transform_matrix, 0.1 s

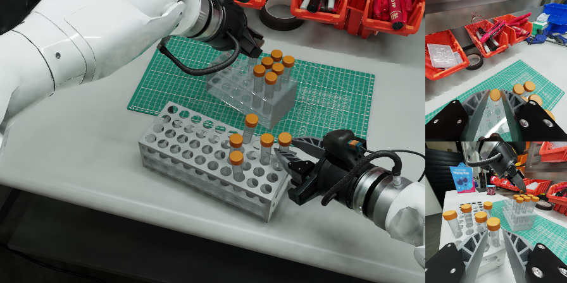R 506 -12 97, 56 75 -34, 80 -60 0, 26. L 706 77 132, 56 -45 -69, -64 -77 -2, 20. Camera 13 0 765, 58 13 -80, 21 -98 0
right matrix: 0.205 0.801 0.563 0.506 0.274 -0.599 0.752 -0.012 0.940 0.000 -0.342 0.097; gripper: 0.026
left matrix: 0.521 -0.642 0.563 0.706 -0.455 -0.767 -0.453 0.077 0.723 -0.020 -0.691 0.132; gripper: 0.020

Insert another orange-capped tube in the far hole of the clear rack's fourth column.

right matrix: 0.207 0.800 0.563 0.507 0.272 -0.600 0.752 -0.012 0.940 -0.002 -0.342 0.097; gripper: 0.009
left matrix: 0.515 -0.642 0.568 0.706 -0.455 -0.766 -0.453 0.077 0.726 -0.025 -0.687 0.130; gripper: 0.033
